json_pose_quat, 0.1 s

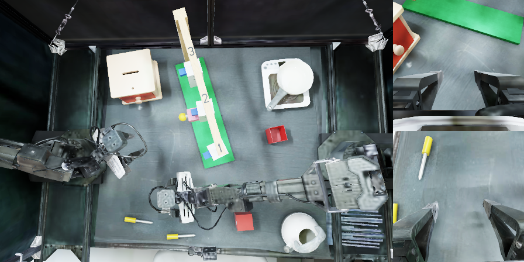R -131 138 46, -16 72 -68, 99 9 -13, 65. L 46 232 122, 37 -56 -74, -81 -59 4, 46. Camera 3 2 851, 11 5 -99, 1 -100 -5
{"right": {"position": [-0.131, 0.138, 0.046], "rotation": [0.331, -0.635, -0.661, -0.223], "gripper": 0.065}, "left": {"position": [0.046, 0.232, 0.122], "rotation": [0.181, 0.834, -0.417, 0.313], "gripper": 0.046}}

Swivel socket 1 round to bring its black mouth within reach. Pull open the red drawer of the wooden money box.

{"right": {"position": [-0.127, 0.119, 0.060], "rotation": [0.410, -0.651, -0.592, -0.241]}, "left": {"position": [0.065, 0.232, 0.128], "rotation": [0.152, 0.878, -0.333, 0.307], "gripper": 0.045}}
